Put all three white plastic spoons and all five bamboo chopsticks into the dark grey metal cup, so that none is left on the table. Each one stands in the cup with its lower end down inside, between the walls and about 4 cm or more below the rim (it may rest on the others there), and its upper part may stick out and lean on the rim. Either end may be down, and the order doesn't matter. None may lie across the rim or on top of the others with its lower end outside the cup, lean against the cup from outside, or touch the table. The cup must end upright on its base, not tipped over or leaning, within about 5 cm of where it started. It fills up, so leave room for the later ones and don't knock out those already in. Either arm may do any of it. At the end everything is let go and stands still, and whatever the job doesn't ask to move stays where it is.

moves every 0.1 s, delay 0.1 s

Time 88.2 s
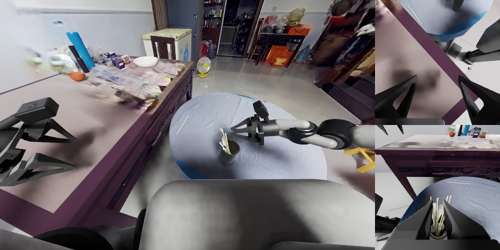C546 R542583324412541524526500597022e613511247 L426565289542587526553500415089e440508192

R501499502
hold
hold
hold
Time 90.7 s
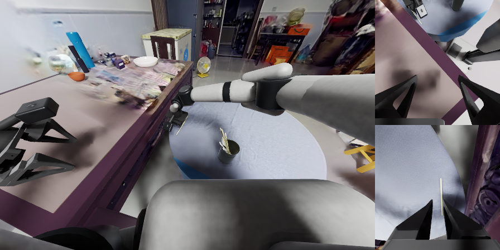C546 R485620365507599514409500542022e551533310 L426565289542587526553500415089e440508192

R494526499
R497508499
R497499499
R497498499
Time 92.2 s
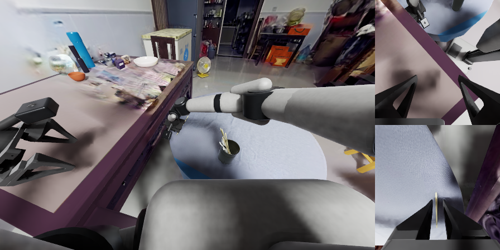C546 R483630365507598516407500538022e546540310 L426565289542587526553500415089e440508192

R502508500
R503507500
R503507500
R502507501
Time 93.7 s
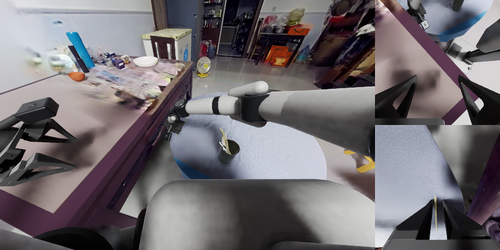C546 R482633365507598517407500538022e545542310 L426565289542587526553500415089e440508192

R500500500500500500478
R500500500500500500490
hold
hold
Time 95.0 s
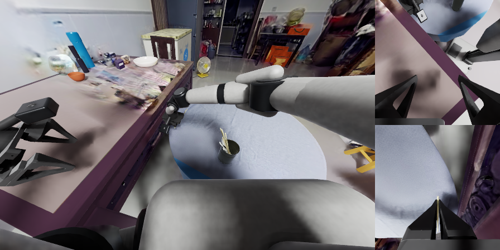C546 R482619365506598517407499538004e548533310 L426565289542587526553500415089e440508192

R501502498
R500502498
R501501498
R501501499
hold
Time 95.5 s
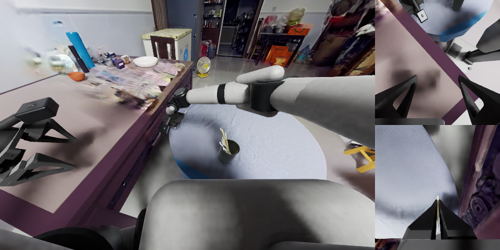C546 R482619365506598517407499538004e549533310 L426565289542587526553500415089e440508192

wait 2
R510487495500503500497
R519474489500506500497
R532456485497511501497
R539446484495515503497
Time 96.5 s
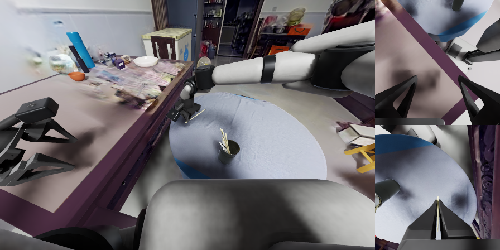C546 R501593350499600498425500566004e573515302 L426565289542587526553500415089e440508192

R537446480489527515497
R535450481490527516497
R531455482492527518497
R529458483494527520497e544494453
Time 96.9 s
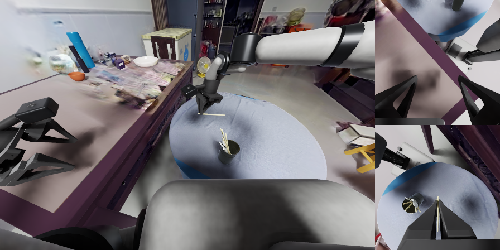C546 R514573340474596485454502589004e592507287 L426565289542587526553500415089e440508192

R529461484495526522497e542496447
R529466484495526524497
R530474483496523525497
R527474483500519527497
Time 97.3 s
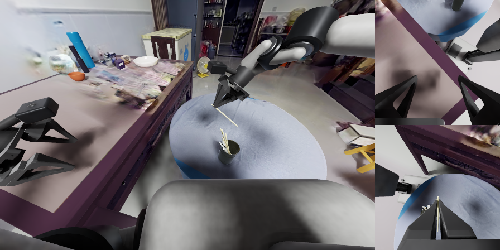C546 R524558332442581491487501599004e607504266 L426565289542587526553500415089e440508192

R527484483501512530497
R529497481500505532497
R524520486499502525497
R517534491499501516497
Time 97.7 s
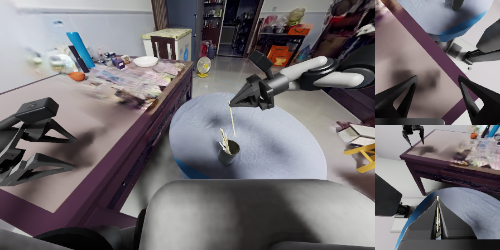C546 R534553324413550500500499600004e612505245 L426565289542587526553500415089e440508192

R511540497500501507497
R510540500
R509539502
R509540502
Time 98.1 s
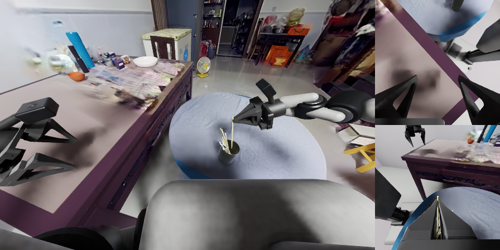C546 R539568322409541501501500600004e614509247 L426565289542587526553500415089e440508192

R508536501
R505528500
R502513501502499500520
R500504502502499500520
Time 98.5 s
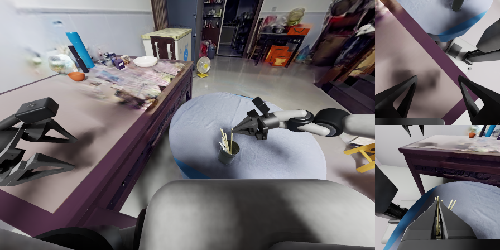C546 R542581322409541500501501600005e615514252 L426565289542587526553500415089e440508192

R500500502502500500516
hold
hold
hold
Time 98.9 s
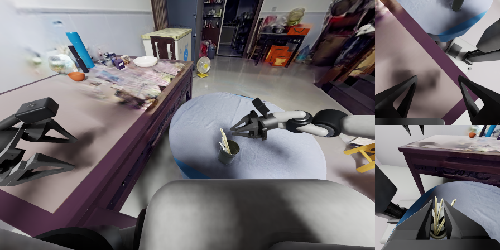C546 R542582322409541500501500600022e615514252 L426565289542587526553500415089e440508192

hold
hold
hold
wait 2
R516495500500500500523
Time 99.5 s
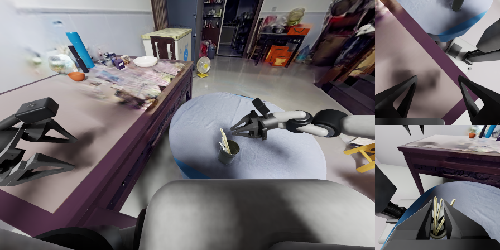C546 R542582323409541501501499600022e615514252 L426565289542587526553500415089e440508192

R532491500500500500523
R554486501499501500514
R564481502
R558483501
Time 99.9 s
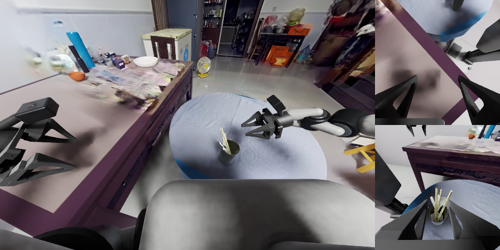C546 R556578322409541500500500600043e615512249 L426565289542587526553500415089e440508192

R546486500
R523492499
R507496500
R499498499
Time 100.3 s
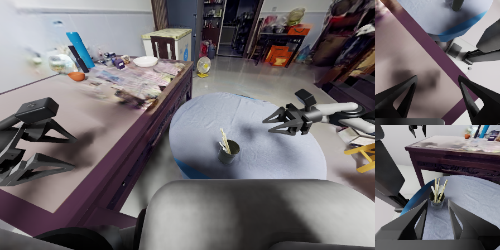C546 R572574323409542502502500600043e614510245 L426565289542587526553500415089e440508192

R499498500
R499497500
R499498500
hold
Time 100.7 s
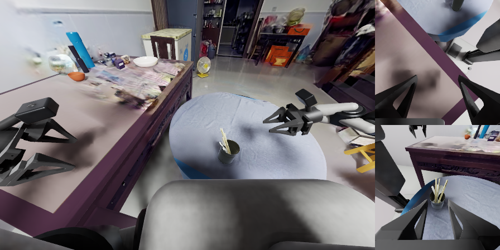C546 R572574322409541501501500600043e614510245 L426565289542587526553500415089e440508192

hold
hold
hold
hold
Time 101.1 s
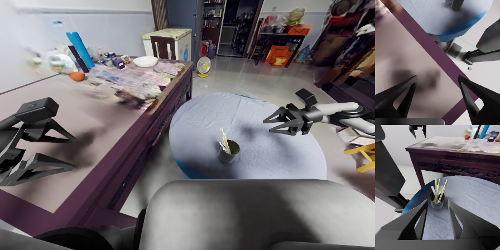C546 R572574322409541501501500600043e614510245 L426565289542587526553500415089e440508192

hold
hold
hold
hold
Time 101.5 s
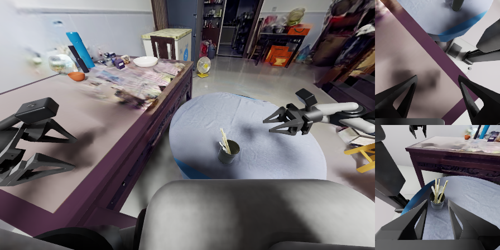C546 R572574322409541501501500600043e614510245 L426565289542587526553500415089e440508192

hold
hold
hold
hold
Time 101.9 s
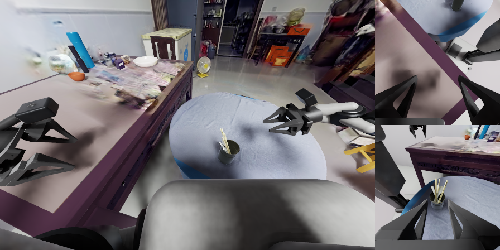C546 R572574322409541501501500600043e614510245 L426565289542587526553500415089e440508192

done
